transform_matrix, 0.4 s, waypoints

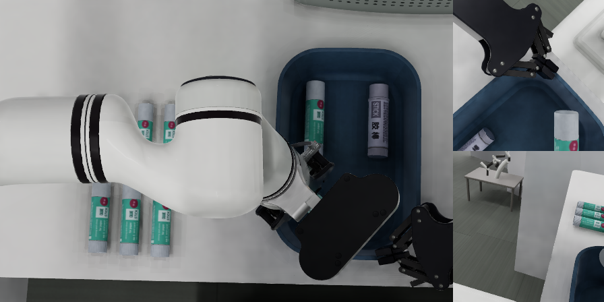R 175 -82 64, -15 81 -57, 95 28 14, 2. L 234 8 106, 0 -16 -99, -72 68 -11, 22. Camera 140 -2 903, 18 12 -98, 2 -99 -12
right matrix: -0.275 0.949 -0.154 0.175 0.517 0.281 0.808 -0.082 0.811 0.142 -0.568 0.064; gripper: 0.002
left matrix: -0.691 -0.723 0.000 0.234 -0.714 0.682 -0.161 0.008 0.117 -0.111 -0.987 0.106; gripper: 0.022

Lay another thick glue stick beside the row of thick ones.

right matrix: -0.275 0.949 -0.154 0.175 0.519 0.281 0.808 -0.082 0.810 0.142 -0.569 0.064; gripper: 0.000
left matrix: -0.301 -0.954 0.001 0.227 -0.946 0.298 -0.129 0.044 0.123 -0.039 -0.992 0.110; gripper: 0.000
